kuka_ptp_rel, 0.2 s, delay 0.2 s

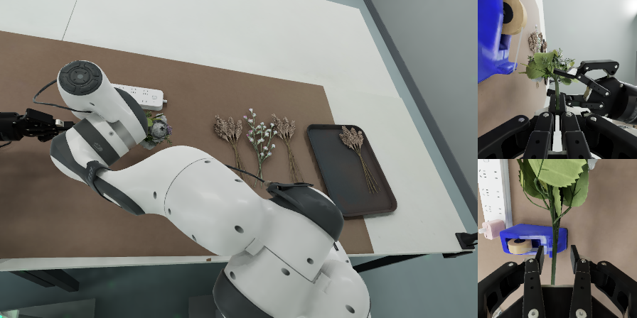R joints 96 35 -51 -97 15 135 129, 471 148 123, 36 5 -93, -93 -10 -36, 41. L joints 7 15 1 -139 -86 87 68, 464 234 125, 13 -99 1, -7 0 100, 6. Camera -36 -5 851, 49 -27 -82, -8 -96 27

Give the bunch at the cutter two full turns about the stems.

R: PTP_REL {A1 4.46, A2 1.48, A3 -3.54, A4 -3.64, A5 -3.00, A6 5.61, A7 4.19}
R: GRIP(40.3)
L: PTP_REL {A1 0.00, A2 0.02, A3 0.00, A4 0.01, A5 -0.01, A6 -0.04, A7 -22.65}
L: GRIP(0.0)
